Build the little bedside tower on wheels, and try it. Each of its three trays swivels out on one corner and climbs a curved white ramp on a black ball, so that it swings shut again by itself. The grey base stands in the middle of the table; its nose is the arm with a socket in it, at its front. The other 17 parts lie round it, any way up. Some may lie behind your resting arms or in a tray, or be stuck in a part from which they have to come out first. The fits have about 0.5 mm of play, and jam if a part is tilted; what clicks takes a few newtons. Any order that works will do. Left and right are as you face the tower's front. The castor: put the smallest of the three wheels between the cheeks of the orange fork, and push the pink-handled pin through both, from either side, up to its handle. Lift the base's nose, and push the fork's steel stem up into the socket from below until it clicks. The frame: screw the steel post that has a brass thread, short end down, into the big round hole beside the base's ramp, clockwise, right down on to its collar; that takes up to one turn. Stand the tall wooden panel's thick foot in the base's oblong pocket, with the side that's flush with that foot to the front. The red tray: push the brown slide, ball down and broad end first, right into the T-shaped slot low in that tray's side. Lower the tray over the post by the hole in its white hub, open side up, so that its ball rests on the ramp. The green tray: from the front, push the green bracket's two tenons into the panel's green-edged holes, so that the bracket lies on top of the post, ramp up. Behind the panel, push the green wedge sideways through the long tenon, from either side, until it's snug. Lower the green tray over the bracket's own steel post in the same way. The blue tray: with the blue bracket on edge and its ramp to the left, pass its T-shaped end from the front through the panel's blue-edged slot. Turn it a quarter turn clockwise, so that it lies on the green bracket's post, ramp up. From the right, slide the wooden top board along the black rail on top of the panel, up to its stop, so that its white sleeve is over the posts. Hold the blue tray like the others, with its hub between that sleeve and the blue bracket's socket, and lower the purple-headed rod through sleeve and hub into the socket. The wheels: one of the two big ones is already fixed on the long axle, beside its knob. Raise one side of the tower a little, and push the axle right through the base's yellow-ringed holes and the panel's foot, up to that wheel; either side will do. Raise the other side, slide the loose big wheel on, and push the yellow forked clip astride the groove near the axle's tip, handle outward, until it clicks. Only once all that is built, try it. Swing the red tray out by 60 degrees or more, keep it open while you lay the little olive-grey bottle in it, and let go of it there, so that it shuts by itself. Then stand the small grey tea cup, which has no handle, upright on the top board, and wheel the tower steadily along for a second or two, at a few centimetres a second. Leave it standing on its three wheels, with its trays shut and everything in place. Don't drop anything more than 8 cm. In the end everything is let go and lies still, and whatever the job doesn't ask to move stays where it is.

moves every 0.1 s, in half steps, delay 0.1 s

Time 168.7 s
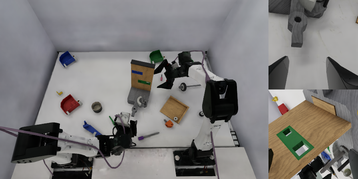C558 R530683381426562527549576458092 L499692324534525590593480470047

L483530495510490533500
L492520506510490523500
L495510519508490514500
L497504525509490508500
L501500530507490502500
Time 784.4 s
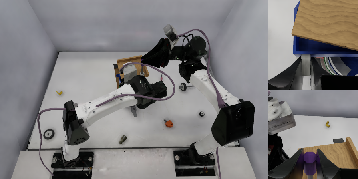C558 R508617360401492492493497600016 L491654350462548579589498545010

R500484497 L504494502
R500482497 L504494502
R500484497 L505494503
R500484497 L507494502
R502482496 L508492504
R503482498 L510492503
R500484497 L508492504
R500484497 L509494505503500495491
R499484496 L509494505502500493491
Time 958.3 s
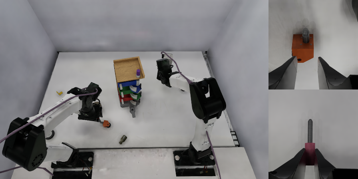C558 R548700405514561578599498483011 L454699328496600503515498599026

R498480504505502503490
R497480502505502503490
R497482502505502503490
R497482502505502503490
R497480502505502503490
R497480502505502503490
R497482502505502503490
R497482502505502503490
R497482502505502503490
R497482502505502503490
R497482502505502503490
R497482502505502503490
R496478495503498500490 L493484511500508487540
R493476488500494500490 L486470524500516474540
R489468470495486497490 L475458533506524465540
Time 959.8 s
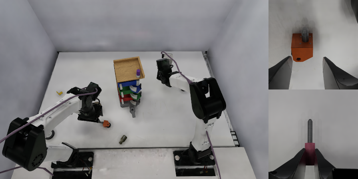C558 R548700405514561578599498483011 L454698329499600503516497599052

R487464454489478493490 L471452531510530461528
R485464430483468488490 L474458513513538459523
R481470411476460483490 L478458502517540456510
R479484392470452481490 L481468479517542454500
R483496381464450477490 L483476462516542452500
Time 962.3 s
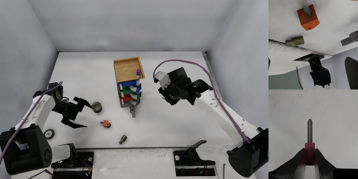C558 R543676345472587542568487572011 L444690326549587506538472588092

R484518457489450476490 L505502491
R478512472493450475490 L503500495
R472506487497448474490
R468506495500448472490
R469508496502448470490
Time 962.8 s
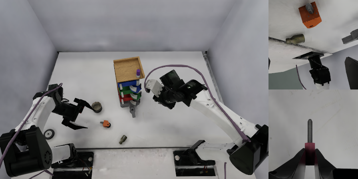C558 R538676340471590532543482589011 L444690325551586506537472588092

R469508499504450469490
R469510499505450468490
R468510498505450468490
R466510496507450467490
R466508496507450467490
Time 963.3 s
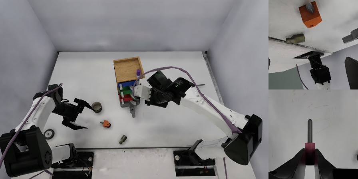C558 R529675340474592530512473595011 L444690325551586507537471588092

R465508494507450467490
R465510494507450467490
R463512491507450467490
R461512490507450467490
R460514488507452467490
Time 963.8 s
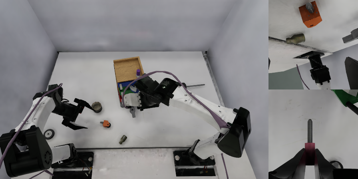C558 R519674340478593530481466592011 L444690325551586507537471588092

R460514488510452467490
R460516488510452467490
R460518488508452465490
R456520489510450464490
R451522490510450464490
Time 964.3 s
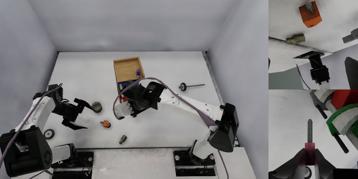C558 R508673338481593531452464580011 L444690325551586507537471588092

R450526488511448463490
R450528488511450463490
R449530487513450464490
R448532485513450464490
R448534482513450464490
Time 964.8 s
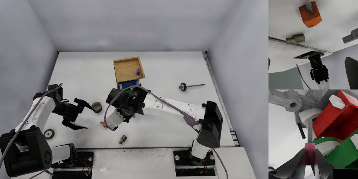C558 R495676336484593533427467559011 L444690325551586507537471588092

R445534479513450464490
R446536477514450463490
R446538474514450463490
R448540470514450463490
R450540468516450462490
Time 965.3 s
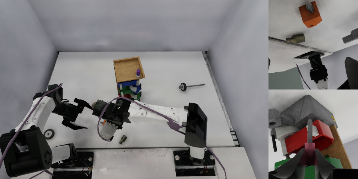C558 R482680332486592536409474533011 L444690325551586507537471588092

R450542466516450462490
R453542466517452464490
R472536474514464469490
R480534478512468470490
R484530482512472473490
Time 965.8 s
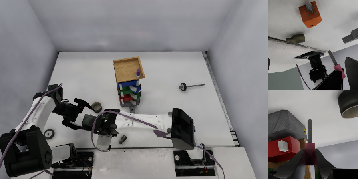C558 R470685325488591540402484506011 L444690325551586507537471588092

R484530482510474474490
R488534479510476474490
R496532482507480477490
R501532489507486479490
R503532495505488481490
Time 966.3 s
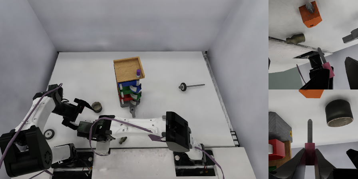C558 R466687322488590542401489494011 L444690325551586507537471588092

R505536496506490482490
R502540493506490482490
R501540492505490483490
R504540492505490483490
R508536494505492483490
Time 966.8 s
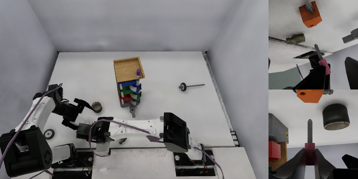C558 R464688322488590543401492491011 L444690325551586507537471588092

R509532495503494485490
R512532496503494485490
R512532496503494485490
R512532496503494485490
R515532496505494483490
R515534496504496482490
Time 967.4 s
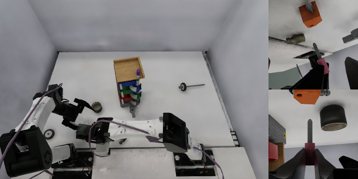C558 R463689322487589543401491490011 L444690325551586507537471588092

R516534495504496482490
R516534495502496483490
R515532496503496485490
R516530495503496485490
R516530495503496485490
R516530495503496485490
R522540495503496485490
R525548493503496485490
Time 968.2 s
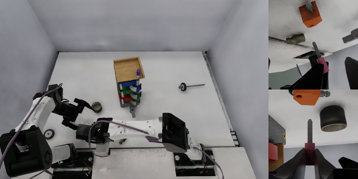C558 R463689322488589543401492489011 L444690325551586507537471588092

R528554493503496485490
R522540495503496488490
R513526497503496490490
R509516498502496493490
R504500499503496490490
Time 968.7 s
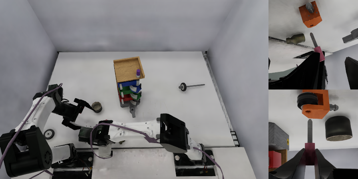C558 R466694321490590544401495489011 L444690325551586507537471588092

R501488502503496490490
R503488500503496490490
R506496501501498489490
R514510499502498486490
R517514499500498484490
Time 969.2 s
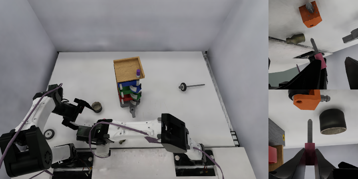C558 R463691321488589544401492488011 L444690325551586507537471588092

R517514499502498486490
R514514499502498486490
R514514499502498486490
R513514500502498486490
R513514500501498489490
